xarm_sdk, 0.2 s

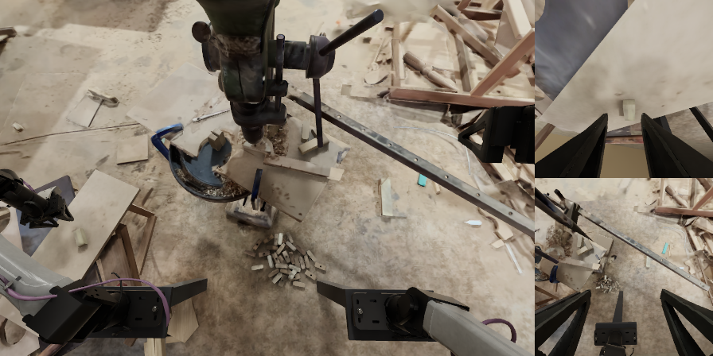R 274 -359 315, 48 -2 -88, -2 -100 1, 90. L 220 663 -166, -27 -8 -96, 46 -89 -5, 42. Camera 96 -15 612, 35 0 -94, 1 -100 1
right.set_servo_cartesian([273.6, -358.7, 314.9, 179.5, -28.7, -0.8])
right.set_gripper_position(850)
left.set_servo_cartesian([220.0, 662.7, -166.1, -176.7, 16.2, 28.1])
left.set_gripper_position(399)

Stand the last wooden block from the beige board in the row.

right.set_servo_cartesian([273.5, -358.6, 315.0, 179.6, -28.7, -0.8])
left.set_servo_cartesian([200.4, 644.0, -167.6, -178.6, 22.2, 28.9])
left.set_gripper_position(402)
